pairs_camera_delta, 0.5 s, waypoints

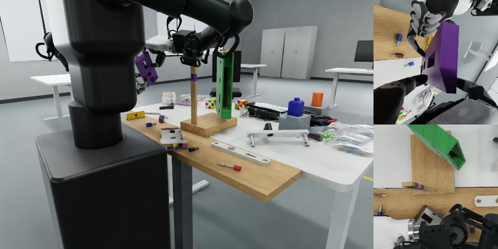R -152 -249 962, -39 50 77, -68 -72 12, 23, tips -3 114 204, -4 158 209, -13 120 143, -34 125 145, -52 130 146. L -177 -200 1004, 78 -60 16, 61 69 -38, 18, tips 11 116 205, 12 155 209, 20 120 144, 41 126 145, 59 131 145. Camera 348, -1 -95 -30

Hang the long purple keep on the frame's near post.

R: position x=+26 y=-22 z=-38 rotation rx=-1.2 ry=+3.9 rz=+1.7 grip=+7 thumb thumb_x=+0 thumb_y=+1 thumb_z=+0 index index_x=+0 index_y=-1 index_z=+0 | L: position x=+0 y=+0 z=+0 grip=-18
